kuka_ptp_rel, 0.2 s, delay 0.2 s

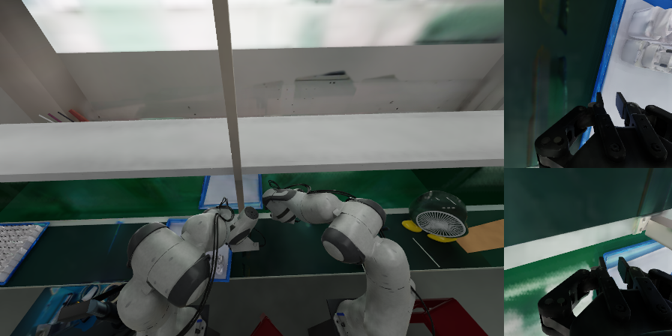R joints 47 28 -11 -120 80 170 -34, 553 -40 81, 33 40 -86, 2 90 43, 24. L joints -86 11 48 -146 11 141 -58, 340 184 69, -2 34 -94, -16 93 34, 25. Camera -100 75 1142, 69 -2 -72, -3 -100 -1

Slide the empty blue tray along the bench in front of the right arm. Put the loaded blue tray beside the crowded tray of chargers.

R: PTP_REL {A1 -0.39, A2 1.72, A3 0.42, A4 2.20, A5 1.65, A6 1.28, A7 -1.47}
R: GRIP(25.0)
L: PTP_REL {A1 -0.42, A2 0.91, A3 -1.48, A4 0.59, A5 -0.22, A6 -1.24, A7 1.06}
L: GRIP(24.7)
